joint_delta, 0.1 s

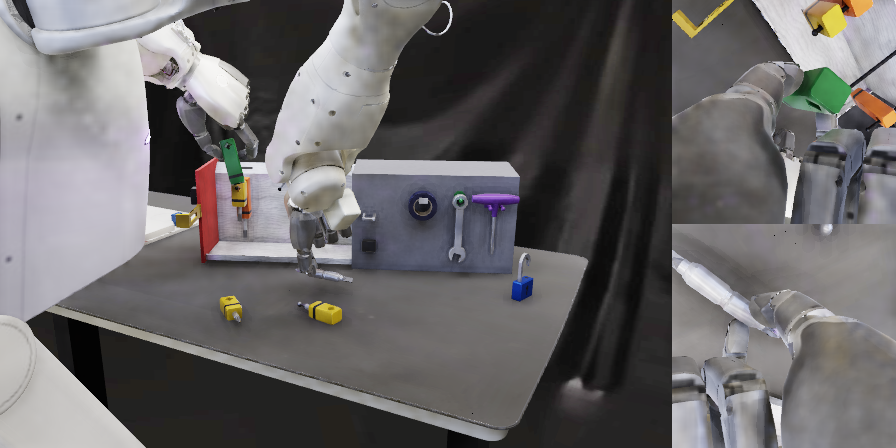R joints 115 -49 -65 112 -100 -7 -25, 373 -212 37, 2 -12 -99, -95 -32 2, 10, tips -39 -91 192, -37 -105 191, -23 -77 97, -3 -80 91, 15 -86 82. L joints 111 -21 -27 113 -106 31 -24, 400 -43 202, 46 27 -85, 54 -84 3, 23, tips -41 83 196, -41 114 196, -20 77 100, 0 78 93, 19 82 85. Camera -416 -695 397, 84 46 -29, 48 -87 0

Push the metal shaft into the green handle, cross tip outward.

R483463534500608489498490m500500500l500500500 L500500500500500500500477t500500500
